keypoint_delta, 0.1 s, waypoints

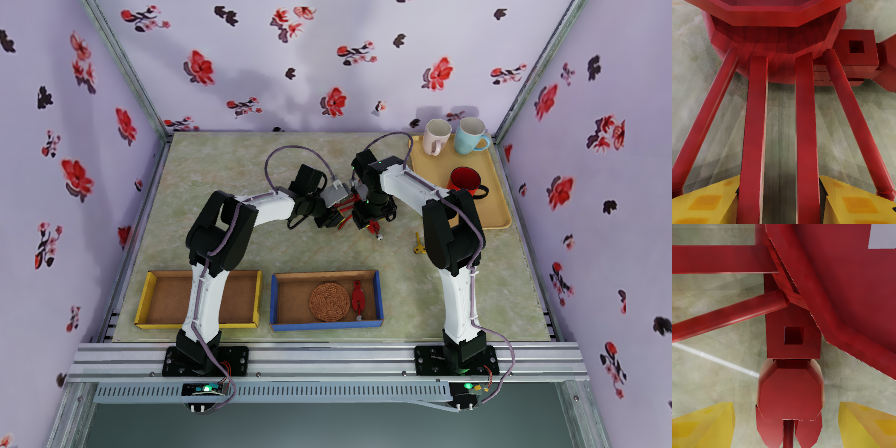R 114 912 555, -2 100 6, 89 -1 45, 52. L 16 931 596, 62 73 29, 44 -1 -90, 33. Camera 949, 1 86 51, 100 -1 0

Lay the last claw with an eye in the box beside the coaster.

R501508505500499509488499503 L500504500497500506502500494
